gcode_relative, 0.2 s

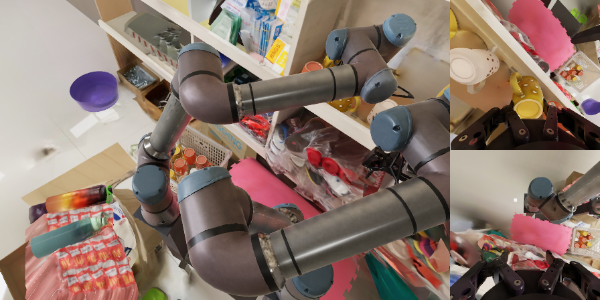R 253 -344 1077, 0 0 -100, -1 100 0, 88. L 586 -157 1052, 30 17 -94, -50 87 0, 63. Camera -248 -144 1723, 49 28 -82, 49 -87 0

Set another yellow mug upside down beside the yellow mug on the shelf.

T2 G91 G1 X0.8 Y0.2 Z1.1 A0.0 B-0.1 C-0.5 S22.5
